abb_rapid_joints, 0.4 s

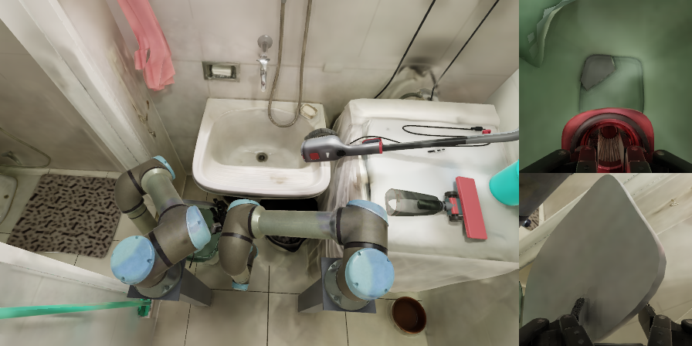R joints -9 -206 -67 73 48 135, 400 229 518, 77 59 -24, 47 -27 84, 59. L joints -52 -209 -94 32 83 39, 308 332 266, 7 -10 -99, 1 100 -10, 23. Camera -136 -25 1857, 48 2 -88, 6 -100 1
T_ROB_R: MoveAbsJ [-8.8,-205.5,-67.0,72.6,48.1,134.5], vmax, fine, tool0;
T_ROB_R: g_MoveTo 59.5;
T_ROB_L: MoveAbsJ [-51.9,-208.8,-94.1,32.2,82.8,38.8], vmax, fine, tool0;
T_ROB_L: g_MoveTo 23.4;

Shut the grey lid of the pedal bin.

T_ROB_R: g_MoveTo 59.6;
T_ROB_L: MoveAbsJ [-52.6,-214.7,-85.1,29.3,82.8,38.3], vmax, fine, tool0;
T_ROB_L: g_MoveTo 0.0;
